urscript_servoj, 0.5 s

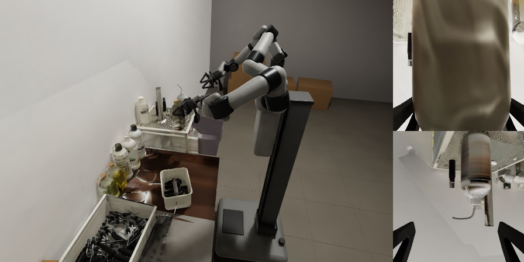R joints -28 126 -55 -129 -97 19 16, 366 -390 344, 81 24 -53, -29 96 -1, 89. L joints -72 30 -88 -114 -87 6 -61, 475 -75 311, 84 -18 -52, 21 98 0, 76. Camera 194 1086 982, 12 -82 -56, -99 -14 0
servoj([-0.4836, 2.1906, -0.9657, -2.2506, -1.6936, 0.3303, 0.2820]) # right
rq_move(4) # right
servoj([-1.2499, 0.5184, -1.5362, -1.9911, -1.5225, 0.1061, -1.0727]) # left
rq_move(41) # left

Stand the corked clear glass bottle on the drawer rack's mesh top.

rq_move(0) # right
servoj([-1.2581, 0.3937, -1.5068, -1.9503, -1.5215, 0.0564, -1.0646]) # left
rq_move(157) # left
